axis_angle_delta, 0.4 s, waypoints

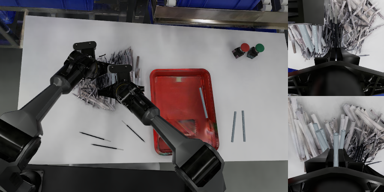R 357 28 67, 33 18 -93, -21 97 11, 8. L 413 114 72, 25 -10 -96, -19 97 -15, 3. Camera 149 23 863, 23 -12 -97, 7 -99 14

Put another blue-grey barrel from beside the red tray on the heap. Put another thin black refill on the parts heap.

right position: -0.2 0.0 -0.5; rotation: 0.09 0.71 -0.69 1.4; gripper: 2.2
left position: -0.3 0.1 -1.5; rotation: 0.64 0.76 0.03 1.9; gripper: 1.7
